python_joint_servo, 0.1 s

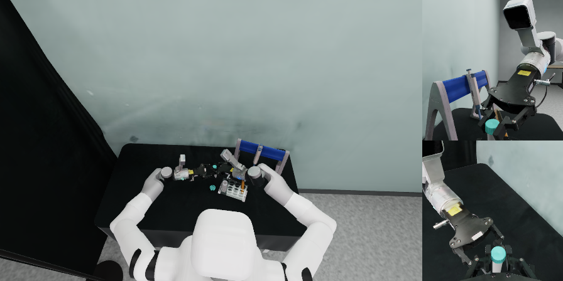R joints 64 41 -71 -98 63 30 10, 507 40 244, 43 77 -47, 88 -47 3, 21. L joints -43 40 54 -68 -58 -12 -56, 505 52 213, 24 -97 0, -97 -24 3, 33. Camera -94 24 1215, 63 4 -78, 9 -100 1
right.servo_j([1.122, 0.709, -1.239, -1.710, 1.102, 0.528, 0.168])
right.gripper.move(0.021)
left.servo_j([-0.746, 0.696, 0.944, -1.188, -1.006, -0.218, -0.969])
left.gripper.move(0.033)

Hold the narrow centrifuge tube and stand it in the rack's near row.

right.gripper.move(0.000)
left.servo_j([-0.753, 0.684, 0.949, -1.185, -0.998, -0.213, -0.959])
left.gripper.move(0.028)
